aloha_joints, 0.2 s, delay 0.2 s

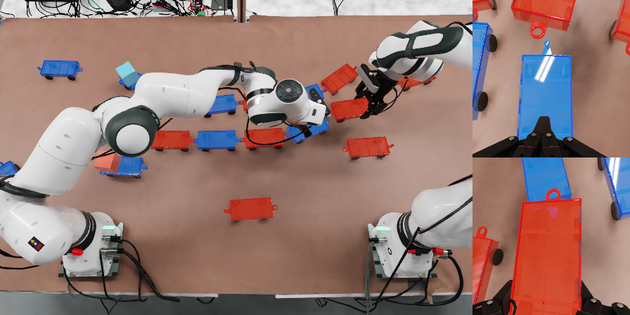R joints -13 20 15 -129 18 130 -114, 456 -443 69, -28 32 -90, 95 24 -21, 72. L joints -39 67 -39 -66 49 139 -20, 385 -226 59, 14 -32 -94, -91 -40 1, 0. Camera -93 17 1041, 34 1 -94, 0 -100 -1
[-0.683, 1.175, -0.676, -1.154, 0.863, 2.431, -0.344, 0.00, -0.234, 0.345, 0.270, -2.248, 0.316, 2.274, -1.993, 0.81]

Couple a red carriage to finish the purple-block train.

[-0.699, 1.195, -0.664, -1.129, 0.868, 2.429, -0.350, 0.00, -0.244, 0.349, 0.267, -2.273, 0.318, 2.298, -2.013, 0.36]
